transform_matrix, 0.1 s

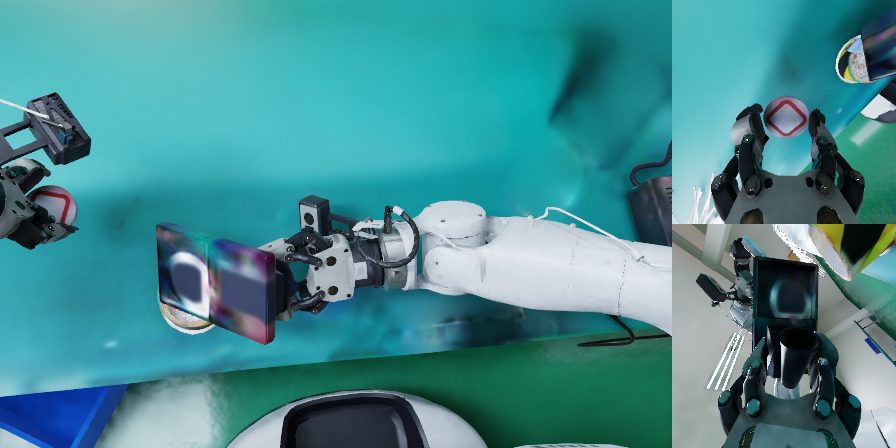R 320 169 141, -7 100 1, -76 -4 -65, 56. L 429 401 133, 20 -28 -94, -84 -54 -2, 59. Camera 181 174 867, 26 -14 -95, -11 -99 11
right matrix: 0.650 -0.757 -0.066 0.320 0.049 -0.044 0.998 0.169 -0.758 -0.652 0.009 0.141; gripper: 0.056
left matrix: 0.501 -0.843 0.196 0.429 -0.795 -0.537 -0.280 0.401 0.341 -0.015 -0.940 0.133; gripper: 0.059

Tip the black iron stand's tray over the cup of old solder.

right matrix: 0.621 -0.783 -0.030 0.319 0.093 0.036 0.995 0.164 -0.778 -0.621 0.095 0.145; gripper: 0.016
left matrix: 0.500 -0.844 0.195 0.429 -0.796 -0.537 -0.281 0.401 0.341 -0.015 -0.940 0.133; gripper: 0.049
